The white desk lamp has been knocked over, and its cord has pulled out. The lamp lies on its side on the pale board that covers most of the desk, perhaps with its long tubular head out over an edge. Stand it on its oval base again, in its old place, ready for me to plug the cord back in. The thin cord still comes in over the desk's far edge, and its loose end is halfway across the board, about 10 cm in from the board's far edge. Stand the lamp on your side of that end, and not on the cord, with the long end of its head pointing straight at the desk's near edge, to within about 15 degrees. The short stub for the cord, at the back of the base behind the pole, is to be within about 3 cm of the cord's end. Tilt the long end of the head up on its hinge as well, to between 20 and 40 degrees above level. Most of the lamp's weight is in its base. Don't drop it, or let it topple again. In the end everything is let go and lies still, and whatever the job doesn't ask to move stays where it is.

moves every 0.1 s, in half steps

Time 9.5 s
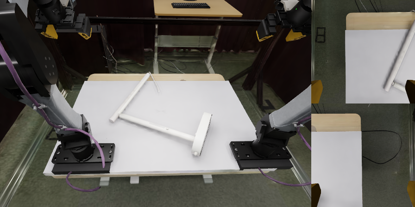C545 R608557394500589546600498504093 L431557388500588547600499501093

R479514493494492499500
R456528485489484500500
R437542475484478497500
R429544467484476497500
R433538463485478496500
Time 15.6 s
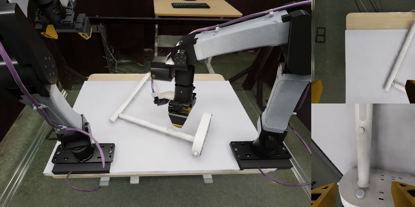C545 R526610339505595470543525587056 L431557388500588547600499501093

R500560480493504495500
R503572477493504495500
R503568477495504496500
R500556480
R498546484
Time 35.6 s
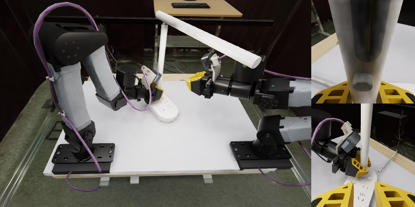C545 R531583367419525554555500583017 L512613388582529549551500414021

R450426428509456515490 L538424484526576485490
R454426426511456516494 L536432483524578484490
R456426425511454516488 L531438483522578483490
R459426424510454517491 L526448481518578484490
R459422424510454517500 L521450476515572485490
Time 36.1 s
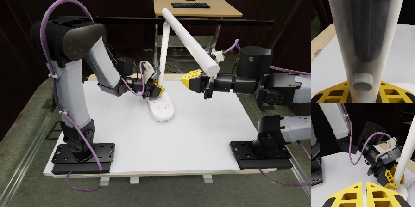C545 R523574355407517532533503594000 L514611389594529519520501402021

R459422419510454517500 L516450472513566484490
R462422422510456517500 L514468473509550484490
R466428431510460517500 L509486473506536485490
R474436443508468517500 L508494477504526485490
R478440449510472517500 L505488483504520486490
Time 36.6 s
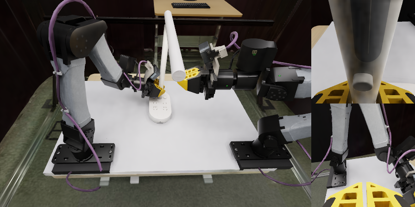C545 R518567344401512511511504599000 L515613387596528503503501400021

R482438455510476517500 L504492486505514489490
R484438461510478517500 L503496488503512493490
R488440467510482517500 L503498488502510494490
R489444469510484517500 L501502487502508496490
R490448472509484515500 L501504487502508496490
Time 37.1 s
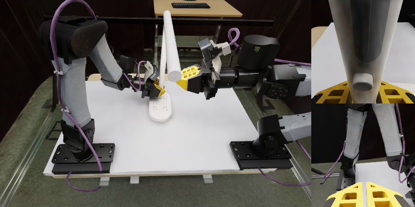C545 R516563339400509502502504600000 L515613387596527503502501400021

R490450474509486515500 L499508487501506498490
R491452476509488515500 L499508487501506498490
R495460482507490514500 L499508487501506498490
R498466488506494511500 L499508487501506498490
R498466490504496511500 L499508487501506498490
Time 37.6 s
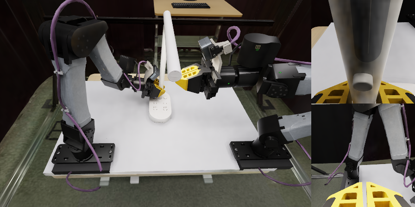C545 R515561337400508498498503600000 L515613387596527502502501400021

R498468490506496511500 L499508487501506498490
R499468493506496511500 L498508488501506498490
R499468493506496511500 L498508490
R499468493506496511500 L498508490
R498468490506496511500 L498508490
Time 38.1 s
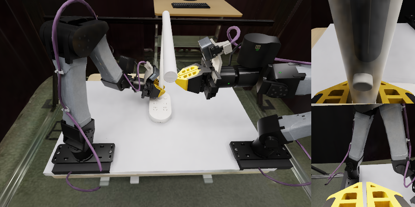C545 R515561337400507498498503600000 L515613387597526502501501400021

R498468490506496511500 L499508491
R499470493504498511500 L498508490
R499472493505498509500 L498506490
R499474493505498509500 L498506490
R499474493505498509500 L498506490
R498474495505498509500 L498506490
R498474495505498509500 L498506490
R498474495503498508500 L498506490
R498476495503498508500 L498506490
R498476495503498508500 L499506491
R498476495503498508500 L499506491
R498476495503498508500 L499506493
R498476495503498508500 L499506493
